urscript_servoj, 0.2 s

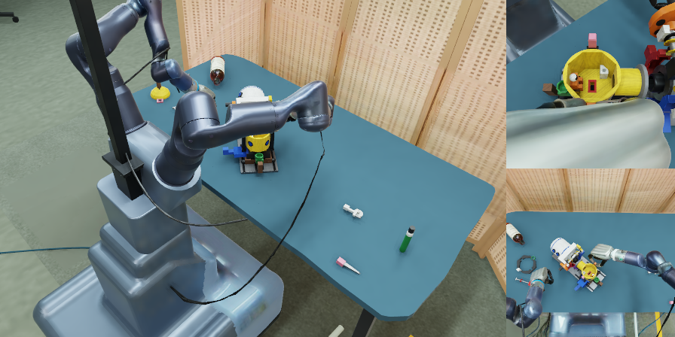R joints 63 -80 25 -57 15 -32 -92, 437 -37 136, -50 37 -78, 62 78 -2, 12, tips -9 95 112, -27 107 145, -30 77 98, -43 78 81, -58 81 72. L joints -75 -74 -7 -120 -27 73 25, 354 194 97, -2 -49 -87, 84 47 -28, 0, tips -5 95 105, 15 101 142, 17 78 90, 32 83 76, 51 85 69. Camera -399 -758 994, 52 50 -69, 70 -71 1
servoj([1.0939, -1.4003, 0.4379, -1.0023, 0.2586, -0.5551, -1.6014]) # right
rq_move(224) # right
set_thumb([-0.009, 0.095, 0.112]) # right
set_index([-0.027, 0.107, 0.145]) # right
set_middle([-0.030, 0.077, 0.098]) # right
set_ring([-0.043, 0.078, 0.081]) # right
set_little([-0.058, 0.081, 0.072]) # right
servoj([-1.3176, -1.2925, -0.1274, -2.0868, -0.4755, 1.2672, 0.4336]) # left
rq_move(255) # left
set_thumb([-0.005, 0.095, 0.105]) # left
set_index([0.015, 0.101, 0.142]) # left
set_middle([0.017, 0.078, 0.090]) # left
set_ring([0.032, 0.083, 0.076]) # left
set_little([0.051, 0.085, 0.069]) # left

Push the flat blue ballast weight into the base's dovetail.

rq_move(255) # right
servoj([-1.4475, -1.4759, -0.1991, -2.0531, -0.6479, 1.4768, 0.3670]) # left
set_index([0.015, 0.102, 0.142]) # left
